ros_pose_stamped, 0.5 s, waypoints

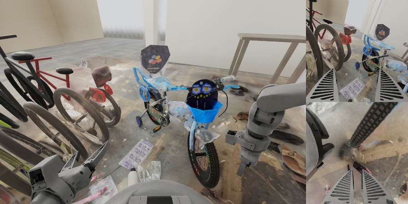R 345 -397 393, -8 -10 -99, 70 -71 1, 25. L 345 263 568, 95 1 -33, 12 -94 32, 119. Base. Camera 40 25 997, 83 0 -56, -1 -100 0
right_pose: {position: {x: 0.3451, y: -0.3967, z: 0.3935}, orientation: {x: 0.924, y: 0.378, z: -0.057, w: 0.029}}
right_gripper: {position: 0.0245}
left_pose: {position: {x: 0.3451, y: 0.2634, z: 0.5685}, orientation: {x: 0.802, y: 0.142, z: 0.573, w: 0.095}}
left_gripper: {position: 0.1190}
base: {forward: 0.0000, left: 0.0000, turn_left: 0.000}

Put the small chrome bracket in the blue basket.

right_pose: {position: {x: 0.3012, y: -0.4199, z: 0.2718}, orientation: {x: 0.909, y: 0.415, z: -0.039, w: 0.022}}
right_gripper: {position: 0.0250}
left_pose: {position: {x: 0.3450, y: 0.2634, z: 0.5686}, orientation: {x: 0.802, y: 0.142, z: 0.573, w: 0.095}}
